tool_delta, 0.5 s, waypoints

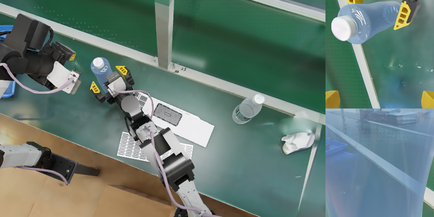R -201 921 374, -60 1 80, 80 1 60, 93. L -282 731 324, 23 93 30, -53 38 -76, 65. Camera 1031, 0 96 27, 100 0 0

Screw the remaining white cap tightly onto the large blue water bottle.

R534500456500497500501 L500500500
